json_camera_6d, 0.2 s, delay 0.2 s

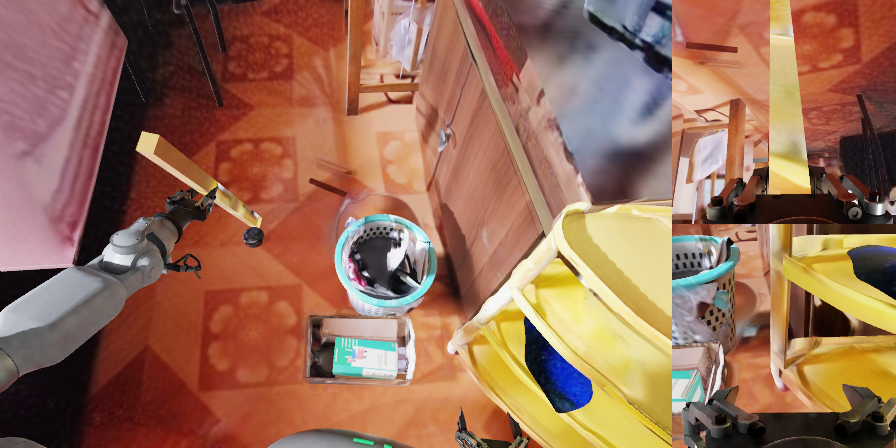R 315 398 931, 7 -43 90, 100 9 -4, 97. L -300 -86 1034, 24 -53 81, -97 -22 14, 33. Camera 1246, 0 -50 -86
{"right": {"position": [0.315, 0.398, 0.931], "rotation": [0.059, -0.898, -0.436, 0.995, 0.086, -0.042], "gripper": 0.097}, "left": {"position": [-0.300, -0.086, 1.034], "rotation": [-0.110, 0.819, 0.564, -0.965, -0.224, 0.137], "gripper": 0.033}}

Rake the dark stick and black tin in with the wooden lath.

{"right": {"position": [0.315, 0.398, 0.931], "rotation": [0.059, -0.898, -0.436, 0.995, 0.086, -0.042], "gripper": 0.097}, "left": {"position": [-0.309, -0.048, 1.017], "rotation": [-0.113, 0.824, 0.556, -0.964, -0.227, 0.140], "gripper": 0.000}}
